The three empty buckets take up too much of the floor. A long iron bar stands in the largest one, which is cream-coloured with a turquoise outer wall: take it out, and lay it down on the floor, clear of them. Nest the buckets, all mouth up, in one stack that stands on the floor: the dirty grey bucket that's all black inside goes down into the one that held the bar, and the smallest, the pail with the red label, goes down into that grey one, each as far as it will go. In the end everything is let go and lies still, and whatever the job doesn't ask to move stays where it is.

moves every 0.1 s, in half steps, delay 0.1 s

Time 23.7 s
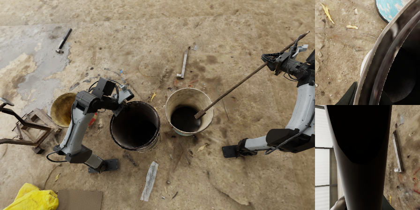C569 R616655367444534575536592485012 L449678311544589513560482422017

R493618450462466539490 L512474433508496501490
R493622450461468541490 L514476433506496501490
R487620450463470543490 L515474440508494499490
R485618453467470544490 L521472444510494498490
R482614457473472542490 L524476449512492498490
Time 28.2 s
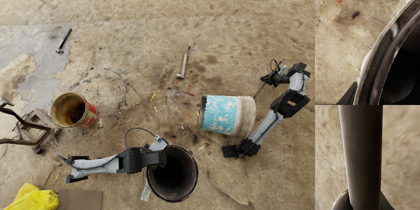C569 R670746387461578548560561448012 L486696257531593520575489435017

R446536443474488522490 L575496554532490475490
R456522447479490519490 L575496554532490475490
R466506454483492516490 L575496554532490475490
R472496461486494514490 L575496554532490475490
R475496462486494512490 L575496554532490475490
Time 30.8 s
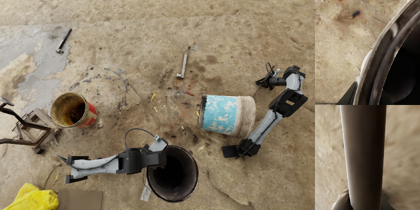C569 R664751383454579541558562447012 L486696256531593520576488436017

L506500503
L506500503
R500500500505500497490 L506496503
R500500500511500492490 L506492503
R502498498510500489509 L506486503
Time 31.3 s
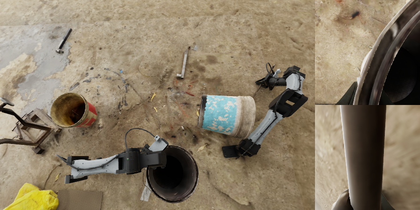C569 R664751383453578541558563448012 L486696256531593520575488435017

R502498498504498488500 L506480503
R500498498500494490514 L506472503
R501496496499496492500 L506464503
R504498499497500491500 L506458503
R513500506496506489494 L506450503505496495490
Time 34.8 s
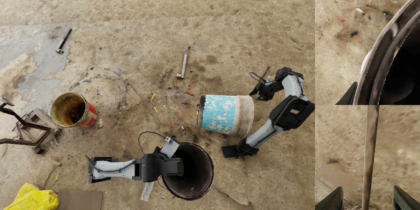C569 R641733347473596504578525443052 L500690258528590535584495447017

R529496523507514483500 L493476505505500493490
R529496523507514483500 L495476503503500494490
R529496523507514483500 L495478503503500494490
R527496522506514485500 L496482501
R521496519508510489500 L496490501
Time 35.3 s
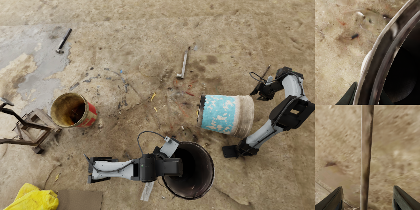C569 R642733347475597504578522442052 L500688258529589536585494447017

R514496516505508493500 L498494500
R506498511505504497500
R503498507 L504508501
L504510501
L504510501
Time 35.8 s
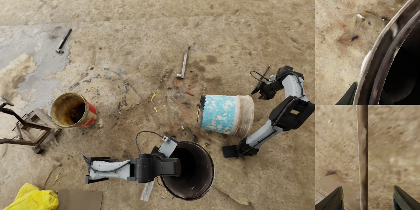C569 R644733349481598507576520438052 L499685258531588537584493447017

L504510501
L504508501
L504508501
L504508501
L502508500
R493516503505500497500 L504512501
R485534504507500495500 L504518501
R477558503509502491495 L504524501
R475572504510504487494 L502530500
R485566508510504487494 L500526500
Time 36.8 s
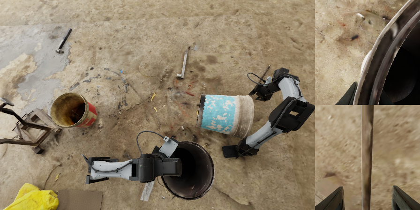C569 R641738348482598510577520439049 L500689258529588537584494447017

R496552516512506486500 L496514499
R505538519514506488500 L492500499500500490490
R504532515512506490500 L494500499500500488490
R504522511507504491500 L490504497502500488490
R505514507503504494500 L489506494502500488490
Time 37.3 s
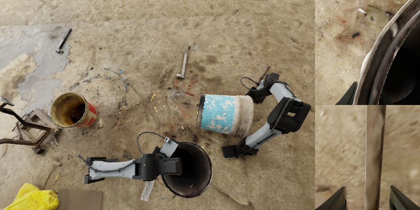C569 R638746349487598515577520440045 L499694259528589537584495447017

R506510503501502496485 L489508494502500488490
R504508499501502496485 L488510496502500488490
R505508497498502498483 L488510496503500490490
R505510497498502498490 L491508495503500490490
R501508494498502498475 L495506495503500492490
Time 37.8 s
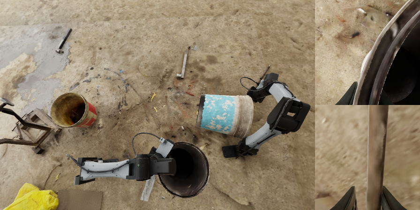C569 R638747350489598517577519439024 L496696258533587537584491447017

R498508498500500500479 L499504496
R494506501501498504488 L502504498
R494506501500496502488 L503504496
R494506501500496502488 L503502496
R494506501 L502502498
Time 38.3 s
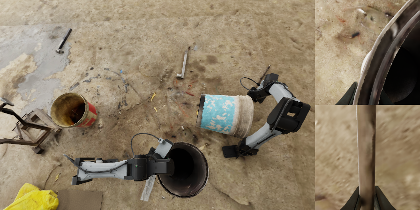C569 R639747349492598516576517437013 L495696258535586537584490447017

R494504501 L504504499
R494504501 L504504499
R494504501 L504504499
R494504501 L506502501
R494504501 L506502501
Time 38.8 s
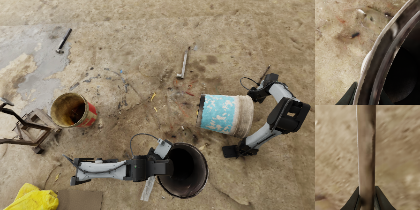C569 R639747349492598516576517437013 L495696258535585538584489446017

R497494504 L506502501
R501486506 L506502501
R511474518 L506502501
R520462527502496502490 L506502501
R540458545502494500490 L506502501
R556456555 L506502501
R572454562506500499490 L506502501
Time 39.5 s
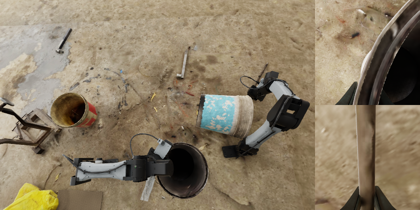C569 R640747354489598514579517442014 L495696258535585538584489446017

R582454561507502497490 L506502501
R587454556505504495490 L506502501
R585452555505504495490 L506502501
R585452553505502495490 L506502501
R585452551505500495490 L506502501
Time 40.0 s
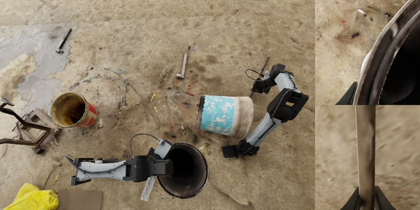C569 R652747366488598515582519446013 L495696258535585538584489446017

R586456544507498495490 L506502501
R586458535507496495490 L506502501
R566456516 L506502501
R555462510503500496490 L506502501
R547466507505500497490 L506502501
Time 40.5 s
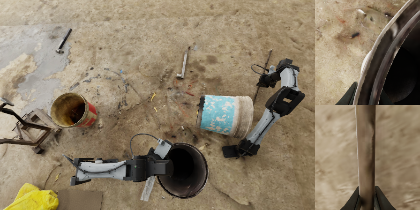C569 R665749376488598517586519453013 L495696258535585538584489446017

R542464506505502497490 L506502501
R534470503507504497490 L506502501
R530472501507508497490 L506500501
R529468498505510497490 L506502501
R527476496505510497490 L506502501
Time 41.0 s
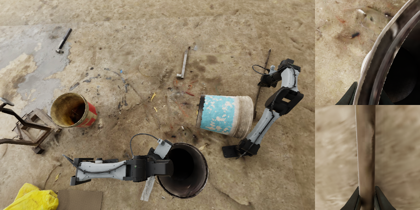C569 R667751377487598517588519457013 L495696258535585538584489446017

R527482496505510497490 L506500501
R527488496505510495490 L506500501
R527488496505510495490 L506500501
R527494496503510494490 L506500501
R527500496503510494490 L506500501
R527504494503510494490 L506500501
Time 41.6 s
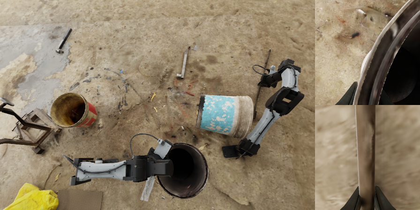C569 R667751378487597518588520457013 L495696258535585538584489446017

R527504494503510494490 L506500501
R527504494501510494490 L506500501
R527504494501510496490 L506500501
R527504494501510496490 L506500501
R527504494499510496490 L506500501
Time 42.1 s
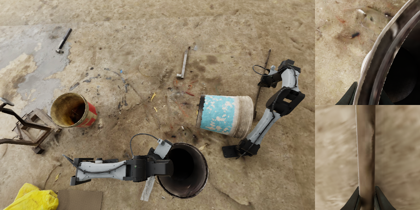C569 R667752378487597520588521457013 L495696258535585538584489446017

R527504494499510496490 L506500501
R523504495499508496490 L506500501
R523504497499508496490 L506500501
R521504497499508496490 L506500501
R521504497499508496490 L506500501
R518502499501508496490 L506500501
R518502499501506496490 L506500501
R518504499501506496490 L506500501
R516502498501506496490 L506500501
R516502498499506496490 L506500501
R516502498499506496490 L506500501
R514502500499506496490 L506500501
R512502500499504496490 L506500499
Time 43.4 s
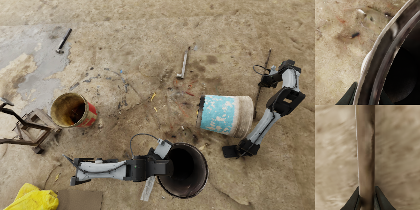C569 R668751378486597520587521456013 L495696258535585538584489446017

R510502500 L506500499
R506502501 L506500501
R504502501 L506500501
L506500501
L506500501
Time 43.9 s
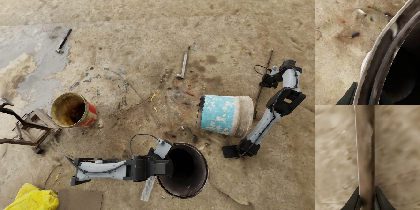C569 R670752377489597520586520454013 L495696258535585538584489446017

L506500501
R498502500500498500514 L506500501500500498514
R498502500500498500505 L506500499500500498506
L504500499
R484498496500494502500 L476520488499510520500
R483498493497492504500 L462534484497514530500
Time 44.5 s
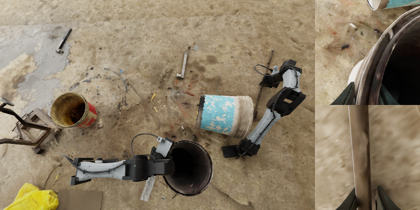C569 R672752379491597522586518452019 L501691260545579542585477452023

R479498491497492506500 L460538484497514532500
R477498490495492505500 L460536484497514530500
R477498490495492507511 L464532486498512526513
R477498490495494507511 L472528488497508522513
R479500489495496507507 L475524490497506518506
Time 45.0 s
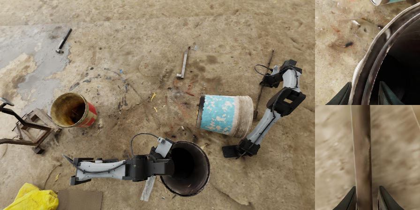C569 R673752379492597522586518453023 L499693260542581541584482449029

R481500491495496505500 L481518493498502512500
R481500491495496505500 L489514494499500508500
R483500491497498506500 L494510497
R487500492495498503508 L498508500
R489500492497500504508 L502506500
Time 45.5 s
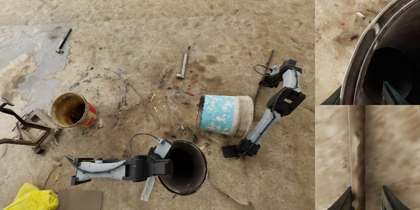C569 R672752379491597522587519454031 L495695258537585539584488447036

R489500492497500504505 L502504500
R493502495 L504504503
R493502495 L504504503
R494502497 L504504501
R497476493 L499480494
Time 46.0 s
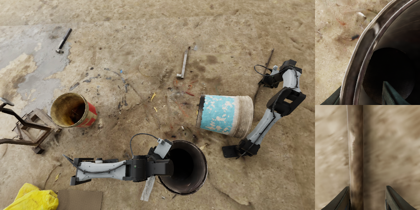C569 R671752378490597522587519454037 L495695258536585539584489447036

R500450490 L494456487
R508414473500504510500 L481416481
R525378469510508512500 L465382478
R535380467520512517500 L435386504503496496500
R531394458523514524500 L408414531506492503500
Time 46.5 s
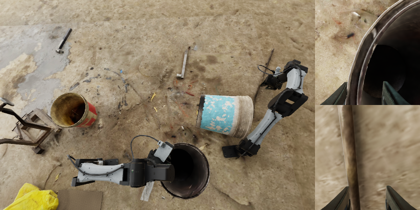C569 R672746370484598514584521450037 L496685254539584537583485446035

R520406461524512526500 L391450550506490513500
R507414469527510524500 L377468564507488519500
R494420471527510524500 L369476577507486519500
R488422472529512525500 L367484579509486520500
R493430495528508516500 L392490558507490517500
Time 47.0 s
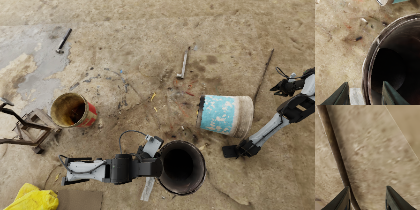C569 R676737356469593519571536440037 L485676260539584538585484450035

R488426496528510514506 L397492555508492515500
R483424491528512514506 L394498557507492517500
R475418478528516518500 L383498567509490518500
R484424496527512510500 L403490552508492513500
R483424495527516510506 L404488548508492511505
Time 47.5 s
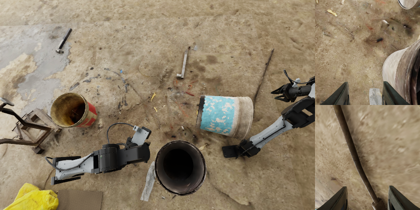C569 R671730347457587525560548436043 L472677270532585542588489454035

R473426490526518512506 L399494549508492511505
R459424480526522518500 L384502559508490515500
R476430496527516510500 L402496544508492513500
R478428499527518508506 L405492540508494511505
R471430493524520512506 L401498541508492513505
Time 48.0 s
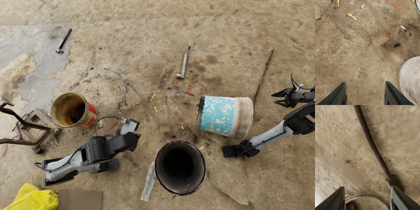C569 R664722339450580533546557432049 L460677278529584545591491459041

R454428481524524516500 L385504549508488515500
R472434496525520510500 L405500536508492513500
R468432497525520510500 L406498530508494511505
R462432498524522512500 L404502532508494513505
R445432488522524515500 L389506540506490515500
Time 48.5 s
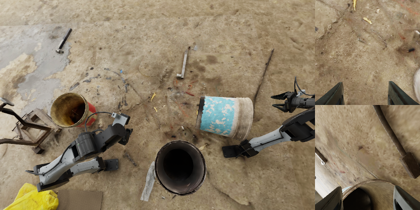C569 R655716332446573542531564429053 L448678286525584549593494463048

R464436499521520509500 L407502526506492513500
R463434504523520510500 L410502523506494513500
R452438507521520511500 L405506524506492513500
R435438500520524517500 L390510532506488513500
R456440507521520509500 L410504519506492513500
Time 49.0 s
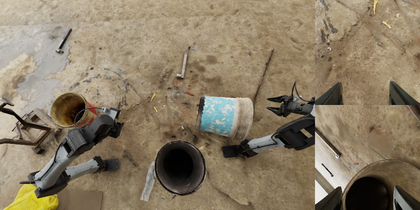C569 R644710326443567548518567428053 L436679293520583552595497468049

R457438514521518509500 L413504515506494513505
R451442519521516511500 L410506517506494513505
R433442514518518515500 L391512524506490513500
R453446517519514509500 L415506511506494513500
R467448519519512507500 L422504508506496511500
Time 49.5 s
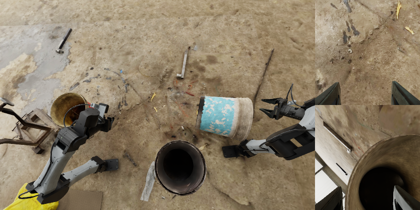C569 R630702323443560556502569427053 L419682302512581557597501478053

R475454520519512509500 L420506510506494511500
R465458517519510511500 L398512517506488513500
R475458516519508505500 L420506506504492511500
R491460521520504499500 L426504505506496511500
R502468525519504497500 L420504508506494511500
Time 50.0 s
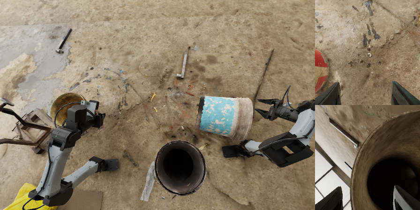C569 R623699322442556559493569428053 L406684307506579561599505484053

R507472523519502497500 L403510512506490511500
R505472523519500497500 L424506505504494511500
R505472521519500495500 L433506502506496511500
R505474519517500495500 L435504500507496509500
R506478515513500494500 L429508499505494509500
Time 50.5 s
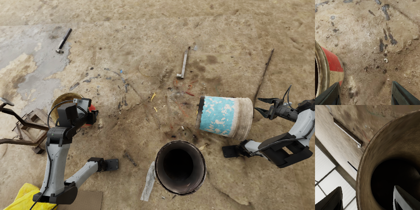C569 R623697323442554562491571430053 L393686313501576564599509489053

R505484509509500495500 L436504498505494509500
R503490505505500497500 L452500495503498509500
R502496502 L459502492501498506500
L463506490499496506500
L463510488497496506500
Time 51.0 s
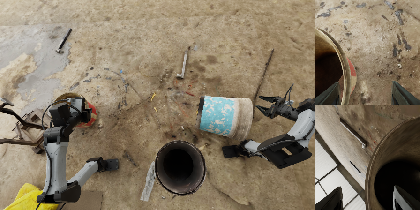C569 R623695325444552564492574434053 L384686316497573568599511492053

L466512487497496506500
L466512485497494506500
L468510485497494506500
L468510485495494505500
L472508484495494503500
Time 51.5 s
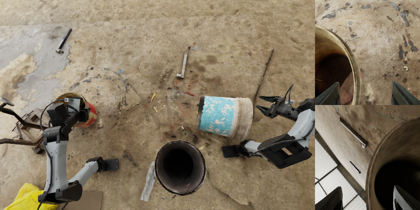C569 R623695325444552564492574434053 L380687317495572569599513494053

L476508482495494503500
L483508481495496503500
L483508479493496503500
L483508477493496503500
L483508477493494503500
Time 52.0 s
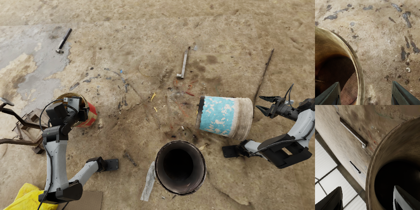C569 R623695325444552564492574434053 L379687317495571570599513494053

L487508478493496503500
L493506481494498501500
L494502485
L498500490
L501498496
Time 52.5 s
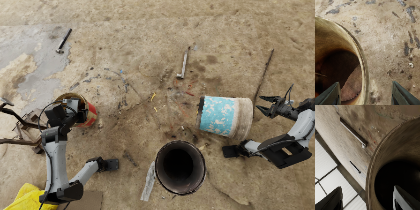C569 R623695325444552564492574434053 L377688315493574567599513495053

hold
hold
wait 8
R487502506
R474506512
R463512519
